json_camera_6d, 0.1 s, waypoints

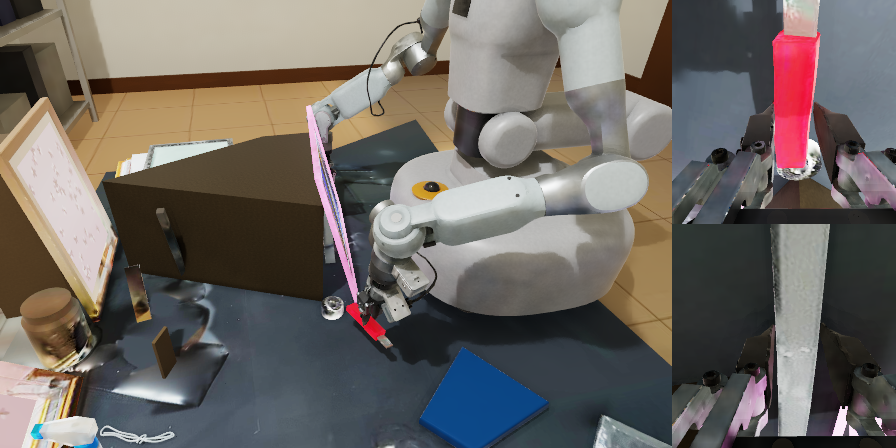R -43 -81 1620, 2 92 39, 99 -6 8, 30. L 75 219 1036, -14 69 71, -85 29 -44, 25. Camera 818, 0 -84 -54
{"right": {"position": [-0.043, -0.081, 1.620], "rotation": [-0.098, -0.387, 0.917, 0.995, -0.059, 0.081], "gripper": 0.030}, "left": {"position": [0.075, 0.219, 1.036], "rotation": [0.510, 0.662, -0.549, -0.849, 0.286, -0.444], "gripper": 0.025}}

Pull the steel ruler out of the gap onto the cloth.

{"right": {"position": [-0.040, -0.085, 1.617], "rotation": [-0.099, -0.390, 0.916, 0.995, -0.063, 0.080], "gripper": 0.000}, "left": {"position": [0.075, 0.219, 1.035], "rotation": [0.517, 0.665, -0.539, -0.843, 0.287, -0.454], "gripper": 0.000}}
